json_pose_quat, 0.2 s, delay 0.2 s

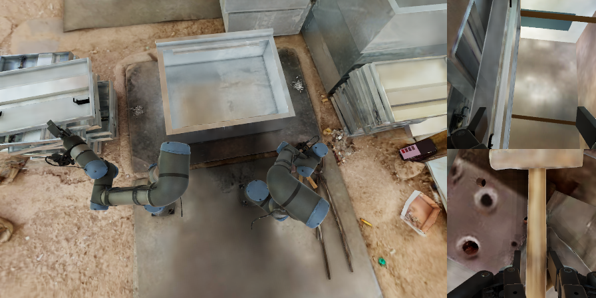R 162 -620 46, 1 -1 -100, 43 -90 1, 30. L 357 637 468, 76 65 -6, -2 12 99, 88. Camera -110 -13 1374, 30 -9 -95, -11 -99 5
{"right": {"position": [0.162, -0.620, 0.046], "rotation": [0.005, 0.975, 0.221, 0.002], "gripper": 0.030}, "left": {"position": [0.357, 0.637, 0.468], "rotation": [0.317, 0.270, 0.678, 0.606], "gripper": 0.088}}

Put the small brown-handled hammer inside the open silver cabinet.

{"right": {"position": [0.163, -0.620, 0.044], "rotation": [0.004, 0.975, 0.221, 0.002]}, "left": {"position": [0.357, 0.637, 0.467], "rotation": [0.318, 0.269, 0.677, 0.606]}}
